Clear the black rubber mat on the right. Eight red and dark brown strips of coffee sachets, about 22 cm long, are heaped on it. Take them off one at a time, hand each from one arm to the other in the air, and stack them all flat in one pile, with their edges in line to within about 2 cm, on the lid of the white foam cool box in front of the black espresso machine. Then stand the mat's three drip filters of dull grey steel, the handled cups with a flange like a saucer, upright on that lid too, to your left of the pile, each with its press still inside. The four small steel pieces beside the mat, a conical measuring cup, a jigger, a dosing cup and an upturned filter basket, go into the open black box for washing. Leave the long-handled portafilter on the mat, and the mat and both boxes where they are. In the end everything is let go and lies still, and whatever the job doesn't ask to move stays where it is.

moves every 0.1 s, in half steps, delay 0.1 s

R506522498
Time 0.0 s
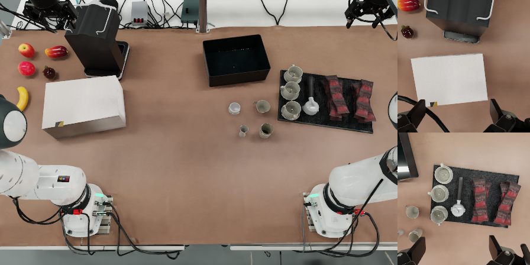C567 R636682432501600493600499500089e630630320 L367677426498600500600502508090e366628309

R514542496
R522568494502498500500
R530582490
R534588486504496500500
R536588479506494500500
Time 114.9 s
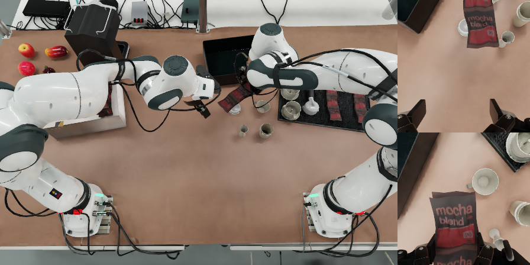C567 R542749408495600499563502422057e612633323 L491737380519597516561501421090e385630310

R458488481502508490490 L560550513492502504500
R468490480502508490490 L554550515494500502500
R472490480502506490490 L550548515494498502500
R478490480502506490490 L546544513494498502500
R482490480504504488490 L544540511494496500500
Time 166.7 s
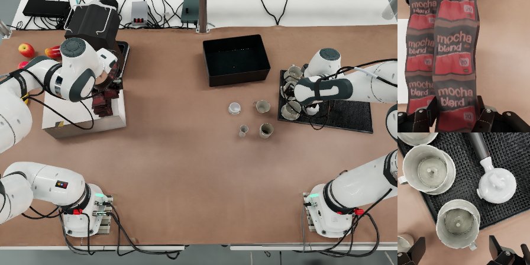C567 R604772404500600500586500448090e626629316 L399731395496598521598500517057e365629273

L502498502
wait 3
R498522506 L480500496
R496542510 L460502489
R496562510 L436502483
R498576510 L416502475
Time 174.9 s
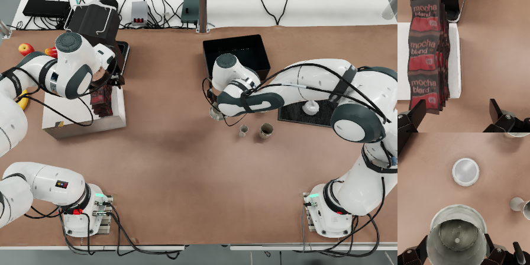C567 R511769394500600501571501430077e595643332 L399724394496597522598500518089e365631269

R398538493496506500490
R400538495496506500490
R424528499496506498490
R430526501
R438522501498504500490
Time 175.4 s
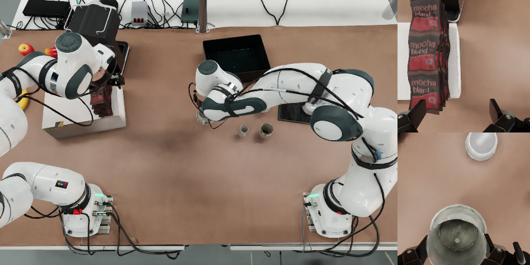C567 R496775392500600501568500427077e586651336 L399724394496597522598500518089e365631269

R442518499
R450516499
R456514497498502498490
R462510499
R466510500498502498490
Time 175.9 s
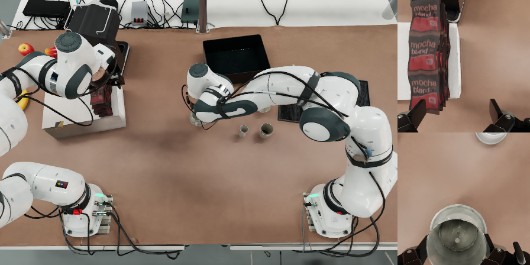C567 R488779391500600501567500426077e581657337 L399724394496597522598500518089e365631269

R468508500
R470510500498502500490
R470508500
R472508500
R478506500
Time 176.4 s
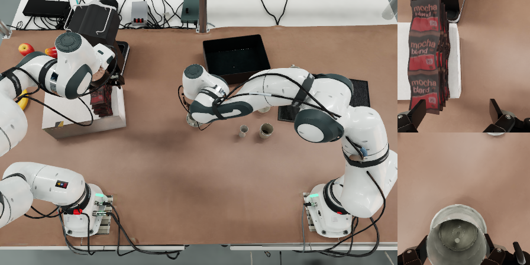C567 R484780391500600501566500425077e578660338 L399724394496597522598500518089e365631269

R482504500
R486502500
R490500500
R490500500
R490500498
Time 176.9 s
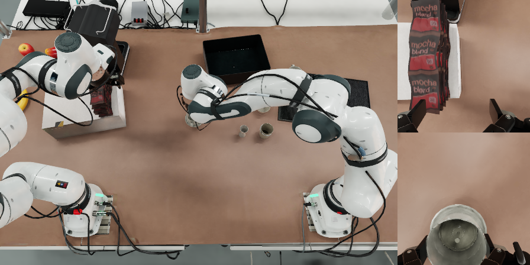C567 R483780391500600500566500425077e577661338 L399724394496597522598500518089e364631268

R490502498
R492502498
R496502498
hold
hold
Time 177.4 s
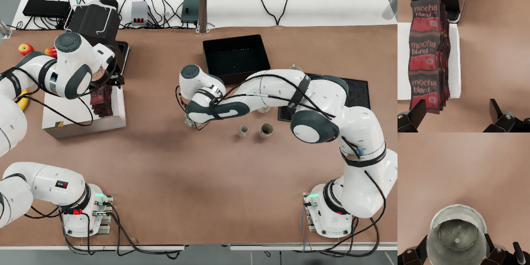C567 R482781391501600500566500425077e576662339 L399724394496597522598500518089e364631268

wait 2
R500516498
R500534498
R500544496
R498548498
R494542502
R492536504
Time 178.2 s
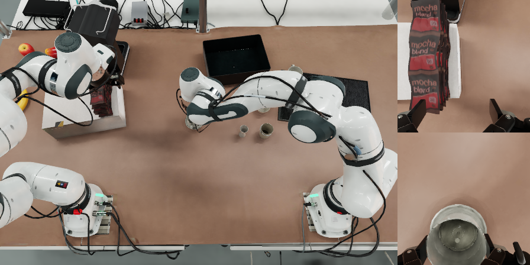C567 R483786390502600499566498425077e575664339 L399724394496597522598500518089e364631268

R490522506
R490512506
R492508506
R494508506
R494508506
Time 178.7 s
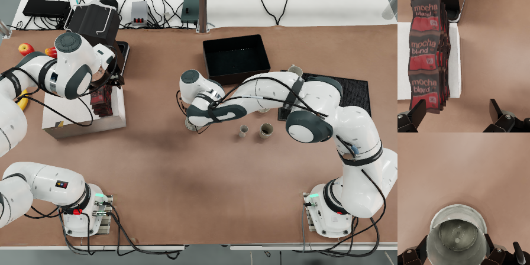C567 R482789390502600498566498425077e574666340 L399724393496597522598500518089e364631268

R496508504
R498508502502502502514
R500508502502502500513
R502508500502500500513
R502506500500500500510
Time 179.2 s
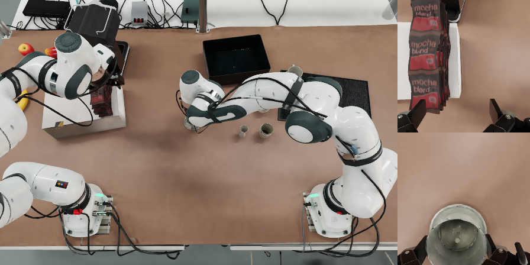C567 R481789390500600500566499425085e574666340 L399724393496597522598500518089e364631268

R502480500
R504452500
R504422500
R506398498
R528390498498494498500
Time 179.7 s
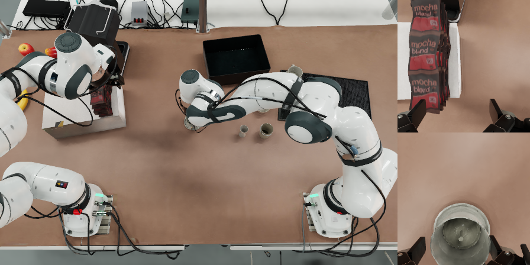C567 R480787392499600501566501424089e574665340 L399724393496597522598500518089e364631268

R548392501498488496500
R576420505496480496500
R600448509496472496500
R616472512494468496500
R620482510494466498500
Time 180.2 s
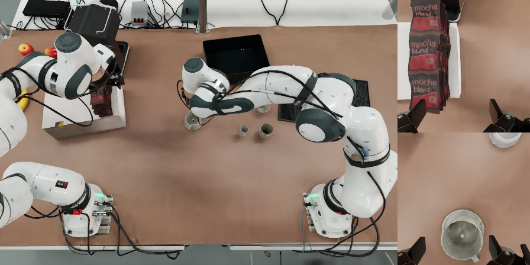C567 R486774396500600502571502429089e580658338 L399724393496597522598500518089e364631268

R616484508494466500500
R610480504496466502500
R608478502496466502500 L518510500500506498500
R606476501496464502500 L534520500500512498500
R606476501496464502500 L556532501500520498500
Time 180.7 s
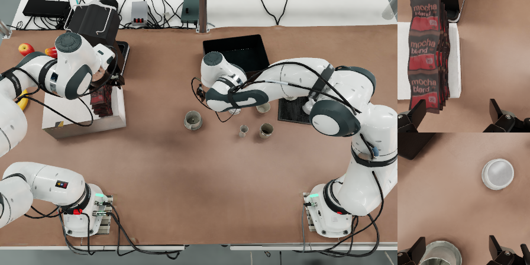C567 R505775403502600502582500443089e589651339 L399724393496597522599500517089e364631269

R604476501496464502500 L572544501500524500500
R604478501496466504500 L580552503498528500500
R604478501496466504500 L586558507498530500500
R602478501496466504500 L588560511496530500500
R602478501496466504500 L590562513496530500500
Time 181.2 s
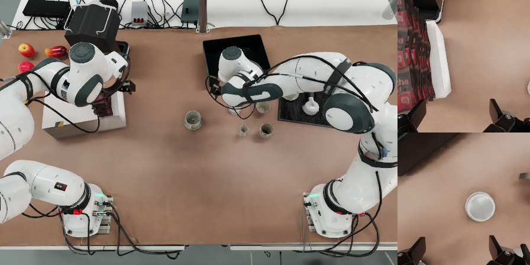C567 R522775409502600502592499460089e597646339 L411729391499597525600500504089e364630271

R600478501496466504500 L590562513496530498500
R598478499494466504500 L592560513496530498500
R596478499494466504500 L592560513494530498500
R594478499494468504500 L592558511494530500500
R592478499496468506500 L594556513494530500500
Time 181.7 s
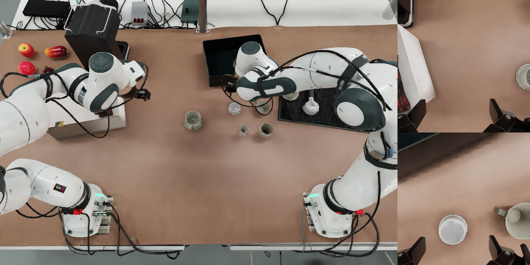C567 R540775415503600502598497479089e604643339 L424738391503597525599500486089e366628280

R592478499496468506500 L596556515496530500500
R592478499496468506500 L596556517496530500500
R594478499496468506500 L596558517496530500500
R592478501496468506500 L596560517496530500500
R592480501496468506500 L598560517496530498500
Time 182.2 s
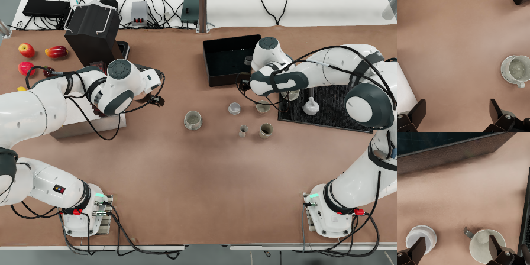C567 R557775420503600502600497497089e610641338 L439746390507597525595501470089e371627291

R592480503496468506500 L598562515494530498500
R592480503496468506500 L598562515494530498500
R592480503496468506500 L598562513494530498500
R592480505496468506500 L600562513496530498500
R592480505498470506500 L600562513496530498500
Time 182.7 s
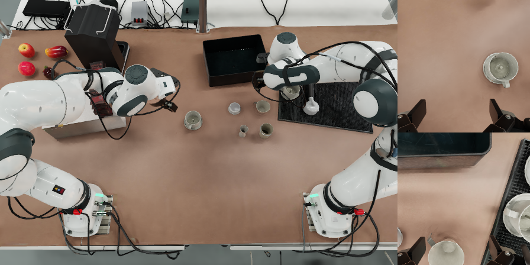C567 R574775426503600501599497517089e615639339 L453754390511597523589501454089e377628303

R590480505498470508500 L602564511496530498500
R590480505498468508500 L602564511494528498500
R586480503498468506500 L600562511494528498500
R562480495498478506500 L580552513494520498500
R552480493498480506500 L572548513494520498500
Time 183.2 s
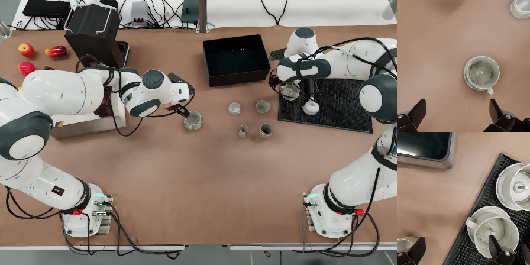C567 R592775431503600501594497534089e620639339 L467761390514597521580502440089e383631315

R542480493498480506500 L566544513496518498500
R540480493498480506500 L562540511496518496500
R536480493498484506500 L556538509496514496500
R532480490498486508500 L550536509496512496500
R526480490498488508500 L544534511496510498500
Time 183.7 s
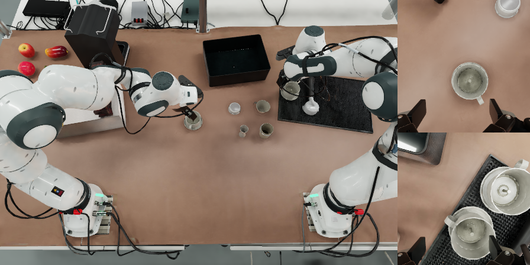C567 R600775434503600500590497543089e623639340 L475766390516597520574501432089e387634322

R522480490498490508500 L542530511496510498500
R520480490500490506500 L538528511496508498500
R518480490500490506500 L536528511496508498500
R516480492500490506500 L534530510496508498500
R516480490498492506500 L534530510496508498500
